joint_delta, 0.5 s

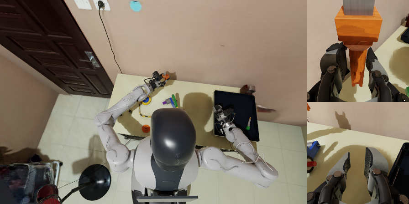R joints 9 20 -43 -105 -22 -25 -37, 369 -426 159, 90 43 -5, 41 -89 -17, 23. L joints 19 -58 -15 -84 32 -7 6, 575 -45 275, 55 -83 1, -83 -55 -13, 27. Camera 26 56 1227, 34 1 -94, -1 -100 -1

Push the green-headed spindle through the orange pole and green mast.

R460575565512594485635500 L522452456547313460417473
